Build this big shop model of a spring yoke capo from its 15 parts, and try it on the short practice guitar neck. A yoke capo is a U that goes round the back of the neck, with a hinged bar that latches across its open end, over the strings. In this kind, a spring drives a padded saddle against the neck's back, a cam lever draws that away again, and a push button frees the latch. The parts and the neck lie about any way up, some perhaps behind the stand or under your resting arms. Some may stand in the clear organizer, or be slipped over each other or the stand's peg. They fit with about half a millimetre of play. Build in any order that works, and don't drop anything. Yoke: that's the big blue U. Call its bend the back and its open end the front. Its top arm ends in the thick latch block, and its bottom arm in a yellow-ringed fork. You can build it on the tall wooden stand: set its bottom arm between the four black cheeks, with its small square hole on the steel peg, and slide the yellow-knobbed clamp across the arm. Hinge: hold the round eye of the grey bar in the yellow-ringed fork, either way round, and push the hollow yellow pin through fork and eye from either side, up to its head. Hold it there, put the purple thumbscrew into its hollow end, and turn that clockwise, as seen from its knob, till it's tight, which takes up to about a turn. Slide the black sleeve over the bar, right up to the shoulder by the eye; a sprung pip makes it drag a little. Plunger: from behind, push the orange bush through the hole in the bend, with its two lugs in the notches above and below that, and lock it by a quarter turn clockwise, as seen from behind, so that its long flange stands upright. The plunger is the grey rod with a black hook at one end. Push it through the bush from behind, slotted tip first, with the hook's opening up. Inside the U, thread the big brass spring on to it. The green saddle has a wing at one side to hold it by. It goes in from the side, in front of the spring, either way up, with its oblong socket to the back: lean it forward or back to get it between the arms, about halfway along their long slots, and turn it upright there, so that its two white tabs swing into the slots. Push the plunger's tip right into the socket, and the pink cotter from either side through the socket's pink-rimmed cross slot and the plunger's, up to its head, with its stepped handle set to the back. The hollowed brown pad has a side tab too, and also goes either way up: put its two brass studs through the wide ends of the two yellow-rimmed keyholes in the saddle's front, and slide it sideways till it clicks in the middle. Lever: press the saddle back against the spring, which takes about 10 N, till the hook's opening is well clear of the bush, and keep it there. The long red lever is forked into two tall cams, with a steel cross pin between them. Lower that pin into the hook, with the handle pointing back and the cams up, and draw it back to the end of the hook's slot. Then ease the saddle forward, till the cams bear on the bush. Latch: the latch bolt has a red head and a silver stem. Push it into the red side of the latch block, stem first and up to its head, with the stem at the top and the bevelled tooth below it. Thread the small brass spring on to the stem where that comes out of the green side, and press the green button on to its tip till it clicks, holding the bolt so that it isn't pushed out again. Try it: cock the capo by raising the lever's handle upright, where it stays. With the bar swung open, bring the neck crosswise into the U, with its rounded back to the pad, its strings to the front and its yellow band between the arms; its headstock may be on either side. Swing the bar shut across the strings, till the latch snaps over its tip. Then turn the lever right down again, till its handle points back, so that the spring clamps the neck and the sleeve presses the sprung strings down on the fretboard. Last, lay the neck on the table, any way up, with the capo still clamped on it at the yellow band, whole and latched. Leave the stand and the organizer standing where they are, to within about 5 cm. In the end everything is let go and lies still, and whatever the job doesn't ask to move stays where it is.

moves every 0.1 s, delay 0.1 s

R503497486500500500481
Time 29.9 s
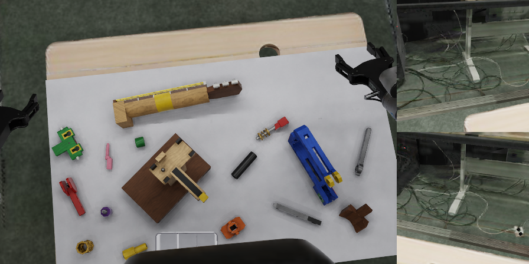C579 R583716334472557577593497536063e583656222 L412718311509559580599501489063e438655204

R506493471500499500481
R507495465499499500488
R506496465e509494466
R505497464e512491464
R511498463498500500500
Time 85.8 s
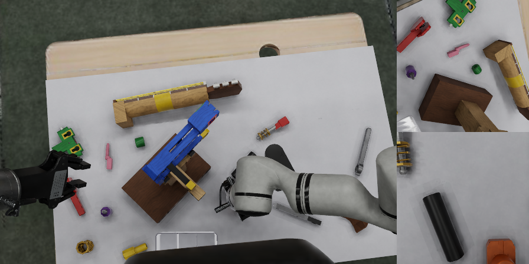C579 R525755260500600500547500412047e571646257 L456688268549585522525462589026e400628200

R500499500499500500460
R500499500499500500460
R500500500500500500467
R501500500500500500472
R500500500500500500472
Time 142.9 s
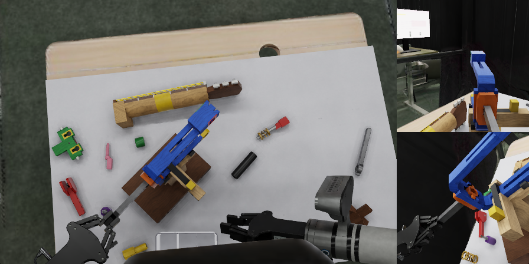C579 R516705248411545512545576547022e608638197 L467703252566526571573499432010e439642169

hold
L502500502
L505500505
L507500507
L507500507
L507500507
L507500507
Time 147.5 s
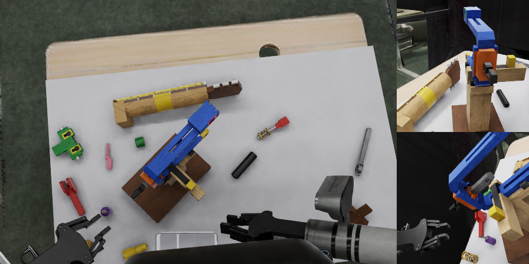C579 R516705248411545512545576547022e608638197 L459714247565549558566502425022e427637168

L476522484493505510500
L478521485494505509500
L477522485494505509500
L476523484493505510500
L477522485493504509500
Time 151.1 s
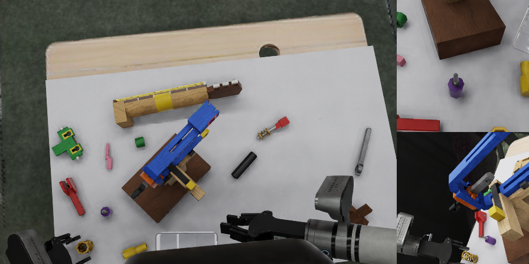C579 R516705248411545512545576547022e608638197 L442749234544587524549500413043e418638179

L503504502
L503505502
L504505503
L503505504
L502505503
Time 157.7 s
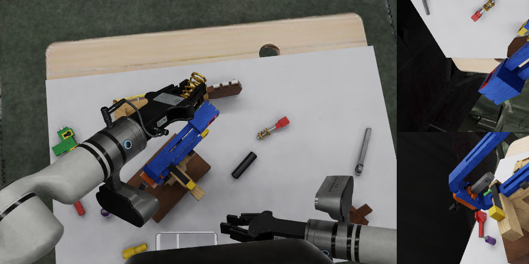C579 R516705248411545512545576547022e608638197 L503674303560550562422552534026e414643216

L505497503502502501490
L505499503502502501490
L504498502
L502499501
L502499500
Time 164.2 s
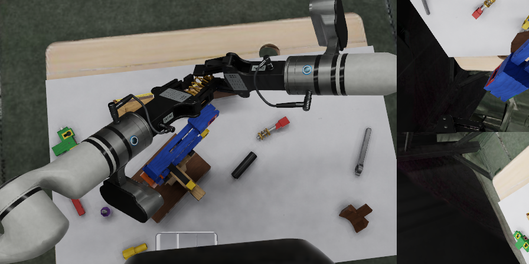C579 R504674307412546514540587470026e608634252 L505672304561549562422550538038e414641219

L483488489501503501500
L485487494502506502500
L490484503505511503500
L495482509507515504500
L495484510508516504500
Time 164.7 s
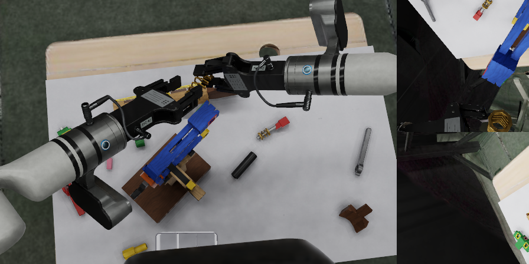C579 R504674307412546514540587470026e608634252 L500665301568547556427545551038e402628220

L496486508508516503500
L494488509507514503500
L495487508507515502500
L499488503506517501500
L501492497504516500500
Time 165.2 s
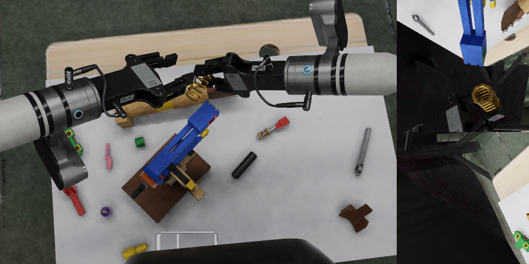C579 R504674307412546514540587470026e608634252 L498658305579545541444528578038e398614230

L501494497506517502500
L501494498506517502500
L502495497507517503500
L502495495507517503500
L501496494507517503500
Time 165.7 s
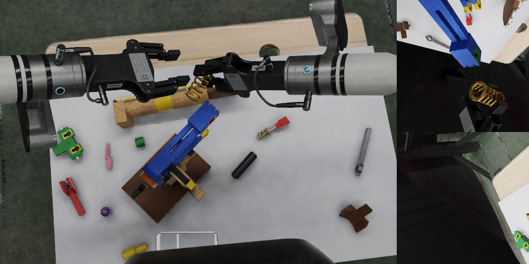C579 R504674307412546514540587470026e608634252 L497656304587545521470514594038e404618238

L501497494507517503500
L502498493507517503500
L502499492507517503500
L501500491507517503500
L501501491507517503500
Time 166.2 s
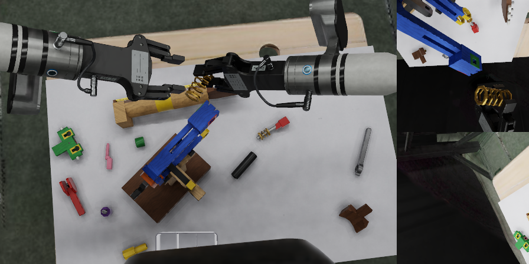C579 R504674307412546514540587470026e608634252 L497655301587549500501499600038e411615249

L501503489508517503500
L501504488508517504500
L501506487507517504500
L501506487507517504500
L501508485507517504500
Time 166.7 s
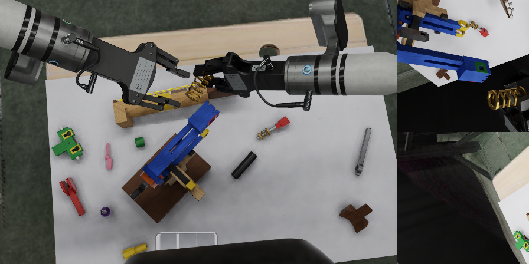C579 R504674307412546514540587470026e608634252 L497657295581555482532484593038e420611258

L501508485508517504500
L500510484507517504500
L500511484507517504500
L500512482507517504500
L500512481508517503500
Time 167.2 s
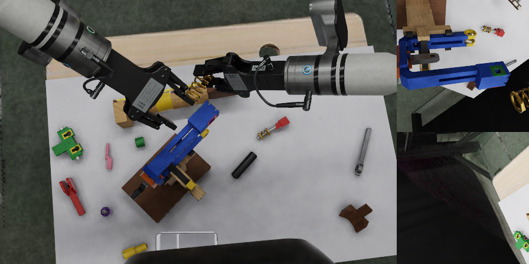C579 R504674307412546514540587470026e608634252 L498662287569564466560475576038e428608264

L500514479508516503500
L500515481506514504500
L499512487504510503500
L500509489504507502500
L500508490503506501500
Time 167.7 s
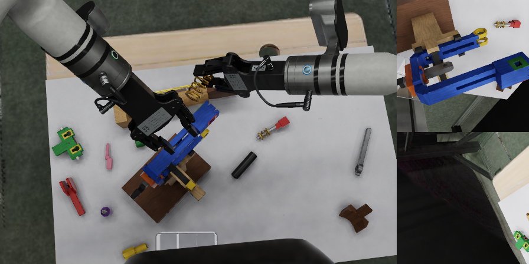C579 R504674307412546514540587470026e608634252 L498668279556572459578470555038e430609264

L498508492502505501500
L499507493502504501500
L500506494502503501500
L499506495501503501500
L499505495501503501500
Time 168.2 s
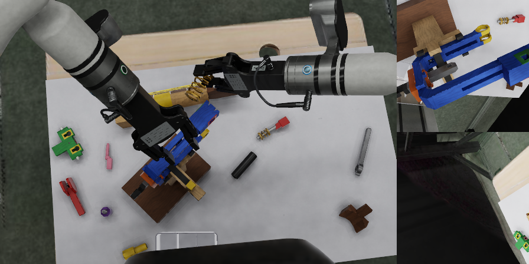C579 R504674307412546514540587470026e608634252 L498671275552574458583469547038e429610264

L499505495
L499505495501502501500
L499504497
hold
hold
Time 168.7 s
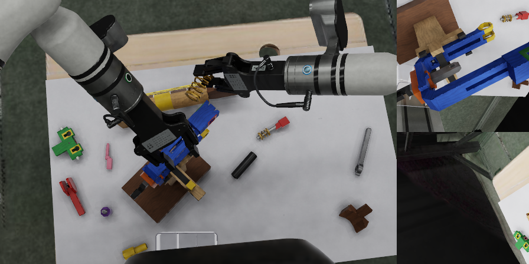C579 R504674307412546514540587470026e608634251 L498673273550575457585469543038e429611264

hold
R508496488502501502490
R517492477504502503490
R523493474503504503490
R522497475504505505490
R521502472506505506490
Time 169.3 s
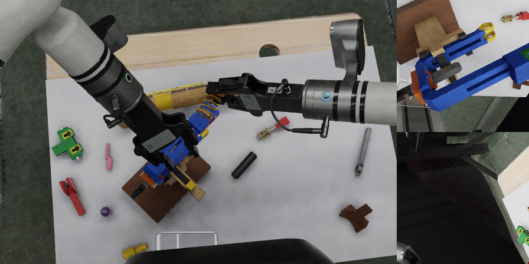C579 R510671297410540518535590474026e613636238 L498673273549575457585469543038e429611264

R518503473504506507490
R513509474505507508490
R510516473507507510490
R506514479504506508490e470515453
R499518487503506508490e465516468
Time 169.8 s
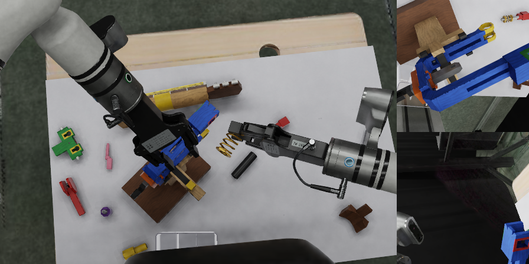C579 R517676284408525531521596485026e608643209 L498673273549576457585469543038e429611264

R494526490507506509490
R492525490504506509490
R488522497503505508490
R485526502505504507490
R483527503505504507490
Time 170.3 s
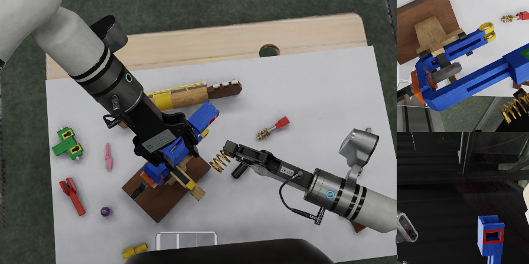C579 R515690280410511542509599494026e591650202 L498673273549576457585469543038e429611264

R480523507503503507490
R480520510502502505490
R482514509502501504490
R484507509501500503490e493504526
R486502511e497502520
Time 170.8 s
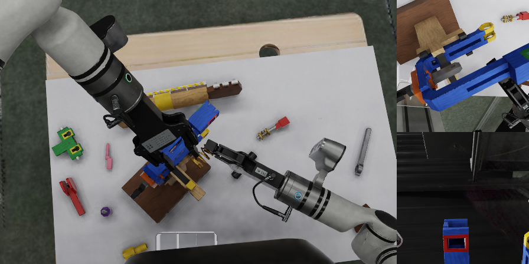C579 R506701283411501546501600499026e580656214 L498673273549576457585469543038e429611264

R489502510
R493502506
R494500505
R495501506
R495500505
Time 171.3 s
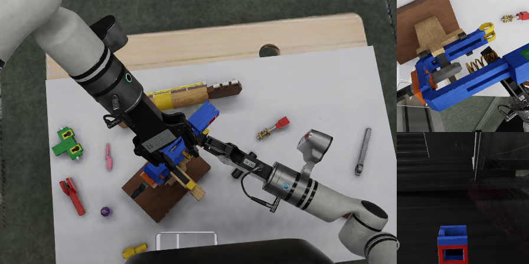C579 R502702287411500546500600500026e579657220 L498673273549576457585469543038e429611264

R496500505
R496500505e503499508
R495501505e503499508
R498502505
R499501502
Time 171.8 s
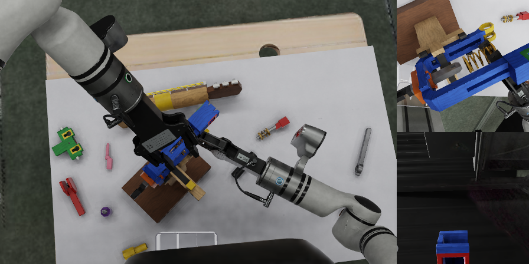C579 R500702289411500546500600500026e579657223 L498673273549576457585469543038e429611264

hold
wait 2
R498500499
R496500497
R495500496
R496500496
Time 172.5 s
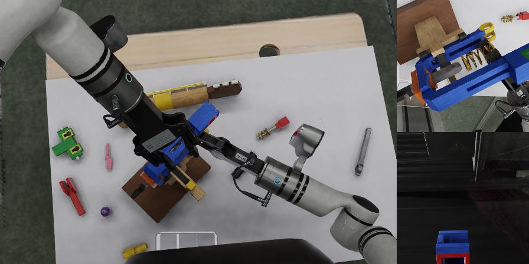C579 R498702289411500546500600500026e579657222 L498673273549576457585469543038e429611264

R497500496
R496500496
R496500496
R498500497e503499503
Re504499504
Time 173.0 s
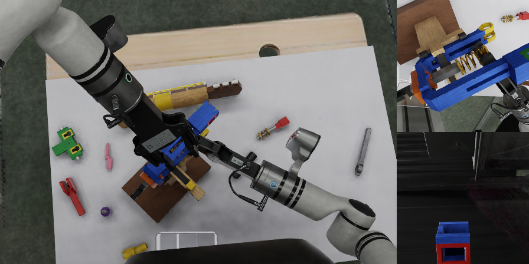C579 R497702287411500546500600500026e578657220 L498673273549576457585469543038e429611264

R501500502
hold
hold
hold
R499500498
R497500496
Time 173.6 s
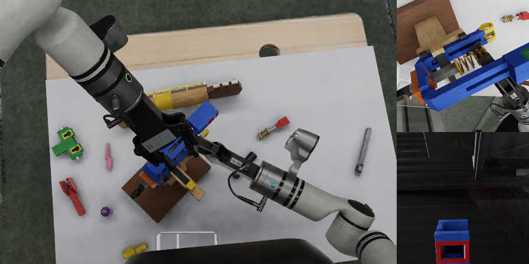C579 R497702287411500546500600500026e579657221 L498673273549576457585469543038e429611264

R496500495
R495500495
R496500495
R496500495
R496500495
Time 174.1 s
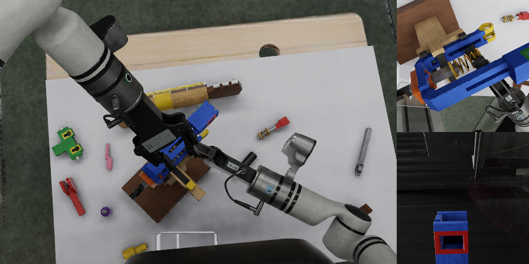C579 R495702285411500546500600500026e579657219 L498673273549576457585469543038e429611264

R495499495e504499502
R496499496e505499503
R499500498
R497499497
R496499496
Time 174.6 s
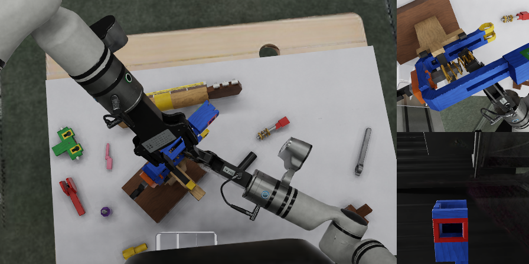C579 R493702283411501546501600500026e580657218 L498673273549576457585469543038e429611264

R496499495
R495499494
R495499495e502500503
R496499495e503500504
R498500498
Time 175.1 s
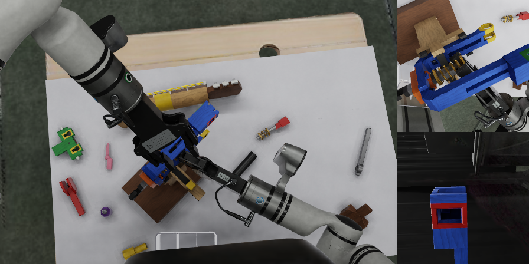C579 R491702280411501546501600500026e579657217 L498673273549576457585469543038e429611264

hold
hold
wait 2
R500499499501500501514
R500499499501500501508
R500499501500500500505
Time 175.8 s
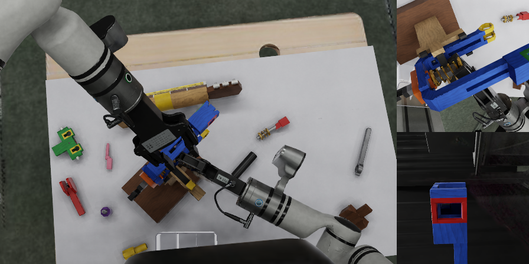C579 R490702280411500546500600500030e579657218 L498673273549576457585469543038e429611264

hold
hold
hold
R507500496
R512500494
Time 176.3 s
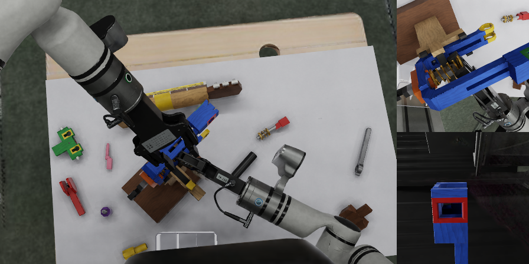C579 R491702280411500546500600500033e580657218 L498673273549576457585469543038e429611264

R513501493
R508501496
R506501496
R507501496
R507501496
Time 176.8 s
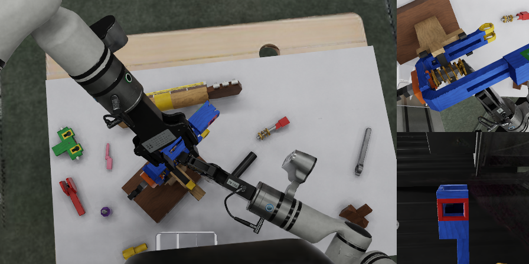C579 R495702277411500546500600501033e582656215 L498673273549576457585469543038e429611264

R506501497
R506501497
R506501496
R506501496
R503501498
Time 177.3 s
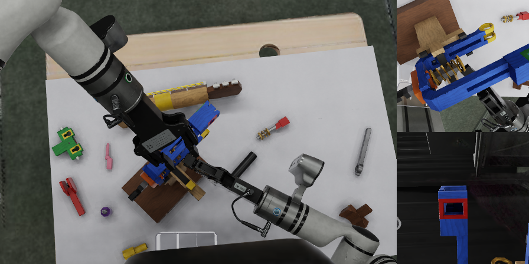C579 R498702276411500546500600500033e584655214 L498673273549576457585469543038e429611264

hold
hold
hold
L488506507503499504512
L476513514507498508512
L470515517509497509507
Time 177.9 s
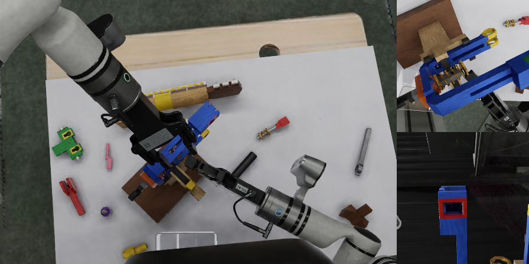C579 R499702275411500546500600500033e584655214 L495675275547579460586471543046e428610263

L471518514508497509500
L471521512508497509500
L471522510508497509500
L471523508508497509500
L472525507508497509500
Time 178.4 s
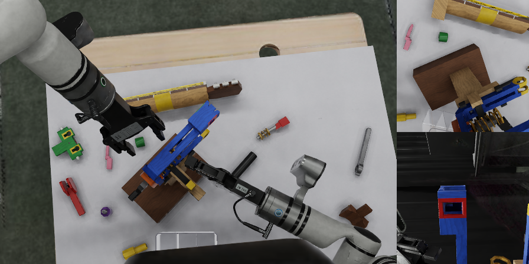C579 R499702275411500546500600500033e584655214 L481685281534590475588479543049e421609259

L472525506508497508500
L483515503505498505500
L483516502505498505500
L479522503507498507500
L473528501507498509500
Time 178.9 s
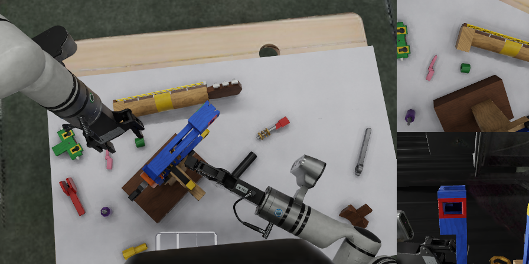C579 R499702275411500546500600500033e584655214 L470696284524596488588484545049e415612255

L485516501504499505500
L485516499504498504500
L480524500506498506500
L474530497506498508500
L487517498504499505500
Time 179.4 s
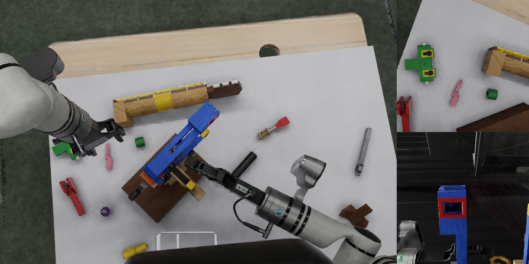C579 R499702275411500546500600500033e584655214 L460708284512599499588490547049e411615249

L489517496504499504500
L483524497506498506500e496516485
L478530493506498507500
L489518495504499504500
L489519495503499504500
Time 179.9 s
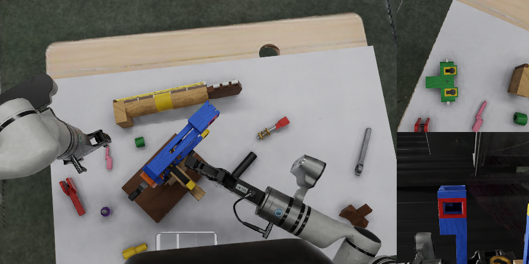C579 R499702275411500546500600500033e584655214 L451719283502600508587494549049e410622243

L485525495505499505500
L483529490505499506500
L490518494503499504500
L494515495502499502500
L492515496503499503500
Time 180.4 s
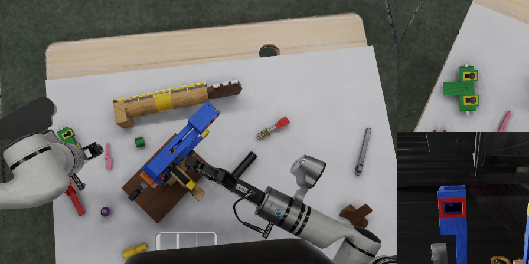C579 R499702275411500546500600500033e584655214 L445730281493599516586498550049e410628238

L492515492502499503500
L495512495
L495510496501500501500
L496508497502500502500
L497506496
